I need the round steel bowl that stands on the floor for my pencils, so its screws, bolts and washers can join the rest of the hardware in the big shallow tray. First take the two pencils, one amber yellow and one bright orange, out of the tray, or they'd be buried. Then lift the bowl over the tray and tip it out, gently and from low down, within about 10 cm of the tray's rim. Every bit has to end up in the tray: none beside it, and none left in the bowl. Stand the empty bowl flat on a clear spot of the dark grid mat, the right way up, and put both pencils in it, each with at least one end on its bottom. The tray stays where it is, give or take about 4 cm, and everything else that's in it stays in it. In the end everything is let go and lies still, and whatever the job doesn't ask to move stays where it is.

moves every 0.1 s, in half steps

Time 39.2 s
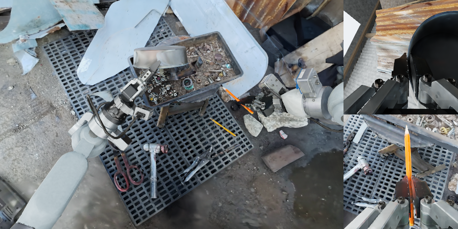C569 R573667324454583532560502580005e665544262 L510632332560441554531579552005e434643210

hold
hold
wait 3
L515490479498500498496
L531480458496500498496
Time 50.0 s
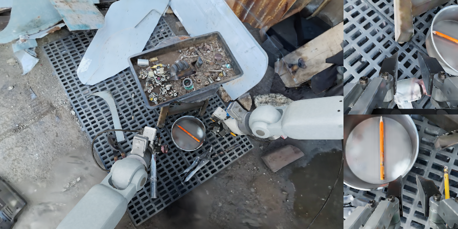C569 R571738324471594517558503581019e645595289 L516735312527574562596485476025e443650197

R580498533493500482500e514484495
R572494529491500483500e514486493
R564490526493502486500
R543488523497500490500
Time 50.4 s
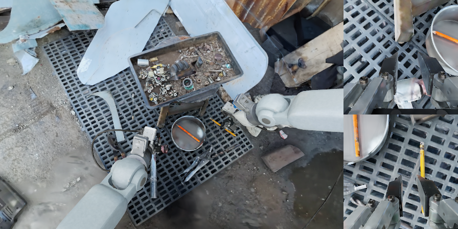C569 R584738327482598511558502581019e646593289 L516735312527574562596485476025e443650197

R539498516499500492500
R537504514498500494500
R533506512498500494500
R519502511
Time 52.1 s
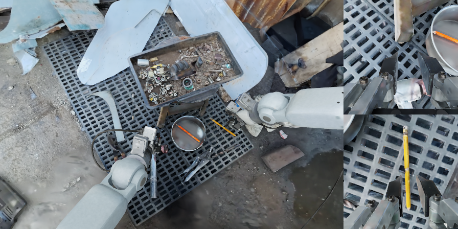C569 R592746329486599510558500582019e642595291 L516735312527574562596485476025e443650197

R500538494
R502524498
R502520500
R500518500
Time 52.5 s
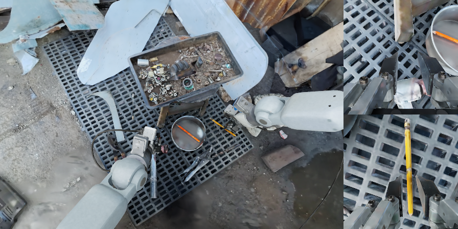C569 R592752329486599509558500581019e640600291 L516735312527574562596485476025e443650197

R500518500
R500514500
R500512500
R500512500
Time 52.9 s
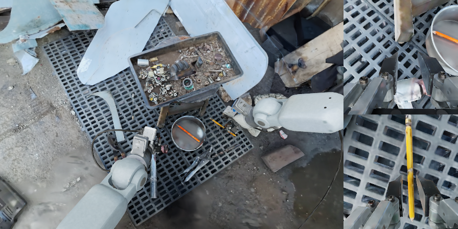C569 R592754328487599509558500581019e639602291 L516735312527574562596485476025e443650197

R500512502
R500512502
R498506500
hold
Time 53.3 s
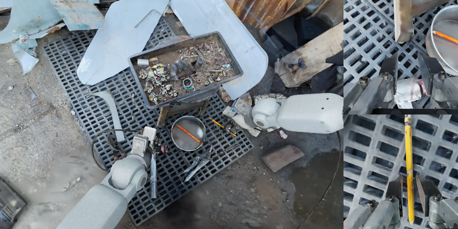C569 R592756329486599509558500581019e638603291 L516735312527574562596485476025e443650197

hold
hold
R500502498498498500481
R500502498498498500481
R502502502500500500489
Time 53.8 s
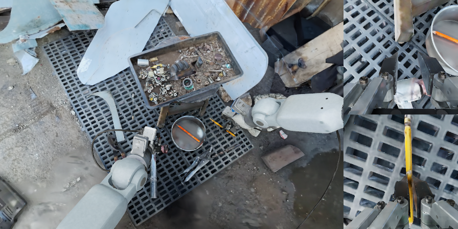C569 R591756329486599509557501582006e638603291 L516735312527574562596485476025e443650197

R502502500500500500494
R502500500500500500494
R502500500500500500494
R502478500
R502456500
R498432508
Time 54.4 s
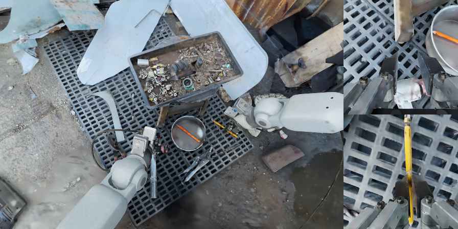C569 R592752327487599508558501582006e640600291 L516735312527574562596485476025e443650197

R495422512
R496450508
R496478508
R498492504
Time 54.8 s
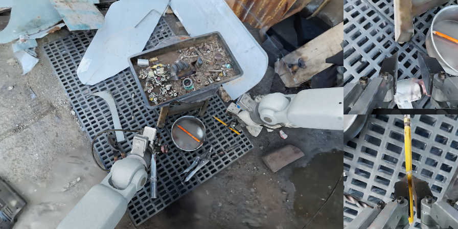C569 R592745328486599508557501582006e643594290 L516735312527574562596485476025e443650197

R498492506
R498492506
R498496506
R500498504
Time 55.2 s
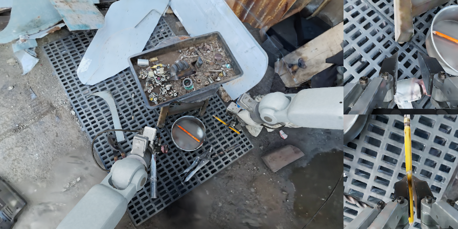C569 R592744328486599509557501582006e643594290 L516735312527574562596485476025e443650197

Re506504496
hold
hold
R500504494
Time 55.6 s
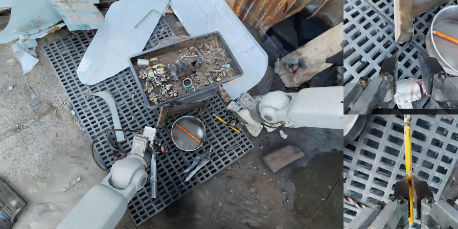C569 R592743329486599509557501582006e644593290 L516735312527574562596485476025e443650197

R500504494
R500504496
hold
hold
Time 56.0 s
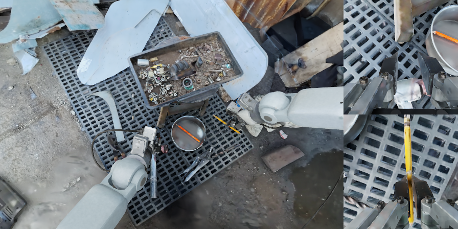C569 R592744329486599509557501582006e644594290 L516735312527574562596485476025e443650197

hold
R494478498
R486456497502500502494
R456464499505500508494
R436486498507500512494
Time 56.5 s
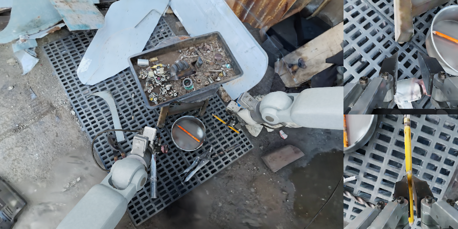C569 R587739328483598511558501582006e646592289 L516735312527574562596485476025e443650197

R425494489507500512494
R425494479505502512494
R423486479507500514494
R425482479507500514494
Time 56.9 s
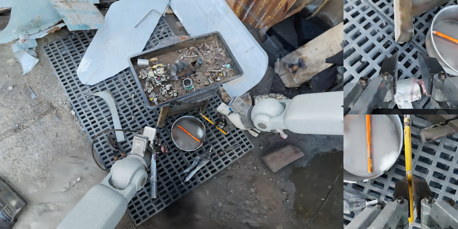C569 R573737326475595517559501581006e645594289 L516735312527574562596485476025e443650197

R425478477505502514494e513524489
R427476479505502514494e513526487
R427480479507502514494
R425482479507502514494
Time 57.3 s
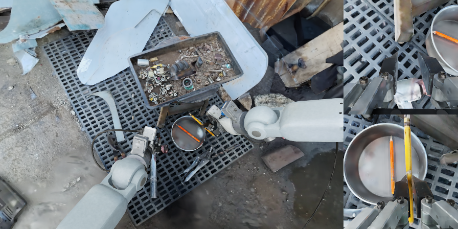C569 R559732323466591522560503580006e646599288 L516735312527574562596485476025e443650197

R425502477507500514494
R427518479507500514494
R449540483503502510494e483562491
R471546490502502506494e487560487
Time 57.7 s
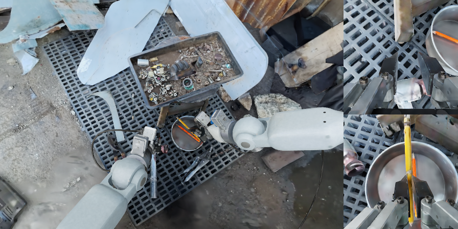C569 R547736319458587526560505580006e643607287 L516735312527574562596485476025e443650197

R482542497
R486534499
R490528501
R496526500
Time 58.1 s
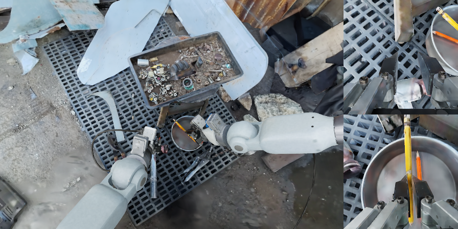C569 R545743319458587526560505580006e640614287 L516735312527574562596485476025e443650197

R498516498
R498512500
R498512500
R498514498e498516494
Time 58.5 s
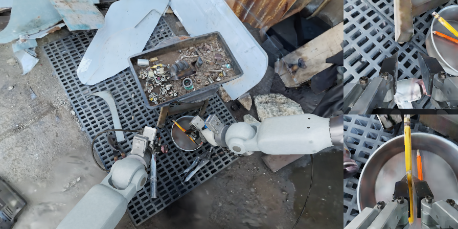C569 R545745319458587527560505579006e639615286 L516735312527574562596485476025e443650197

R498514498e501516492
R498512500
R500512502
R496508500
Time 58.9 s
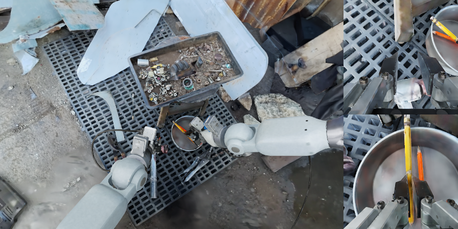C569 R545748319458587526560505580006e638618285 L516735312527574562596485476025e443650197

R496502500
hold
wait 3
R498498500500500500518
R500498500500500500518
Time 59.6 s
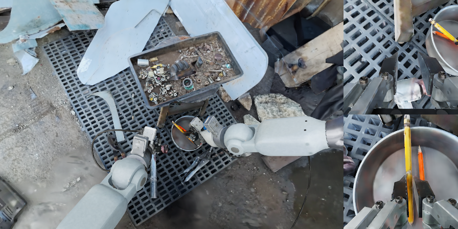C569 R545749319458587526560505580009e638618285 L516735312527574562596485476025e443650197

R502470500500500500515
R502440500
R509416509504500492500
R513410511507502486500
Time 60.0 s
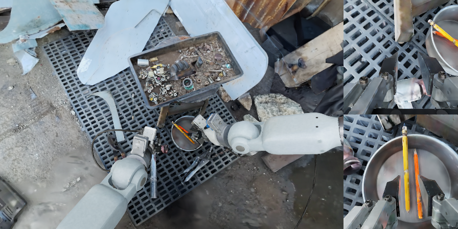C569 R547740318461588527561503579024e642612286 L516735312527574562596485476025e443650197

R521434509507500488500e533470492
R529464510505500490500e531486486
R536484508502502492500
R520490499502500494500
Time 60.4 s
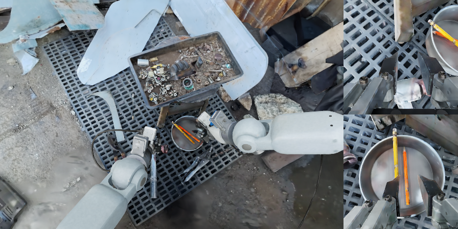C569 R552732319468590530561495579024e647608284 L516735312527574562596485476025e443650197

R520488507
R520490505502500496500
R522490507
R516490507
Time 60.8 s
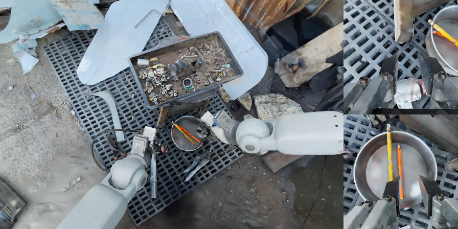C569 R556730320470590531561493579024e649606284 L516735312527574562596485476025e443650197

R514492507502500496500
R514492505
R514492505
R514492505
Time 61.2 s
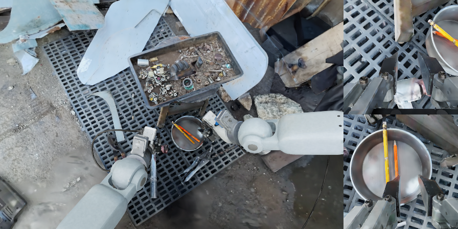C569 R558730320472591531561492579024e650605283 L516735312527574562596485476025e443650197

R508494504
R502494504
R502496504
R502496504
R502496504
R502496502
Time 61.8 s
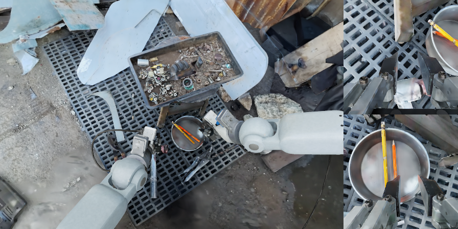C569 R559729320472591532561492579024e651605283 L516735312527574562596485476025e443650197

hold
hold
hold
hold
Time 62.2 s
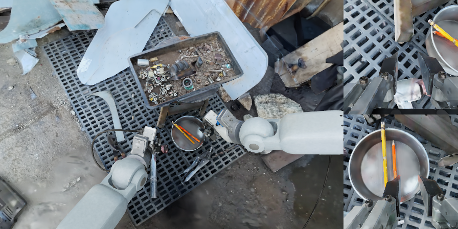C569 R559729320472591532561492579024e651604283 L516735312527574562596485476025e443650197

hold
hold
hold
hold
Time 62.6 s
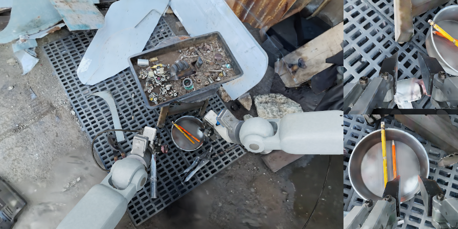C569 R559729320472591532561492579024e651604283 L516735312527574562596485476025e443650197

hold
hold
hold
hold
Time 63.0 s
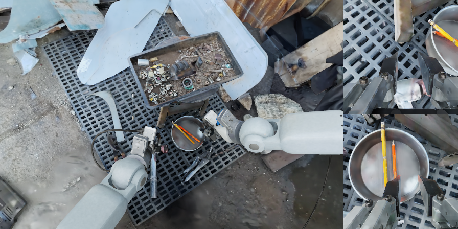C569 R559729320472591532561492579024e651604283 L516735312527574562596485476025e443650197

done
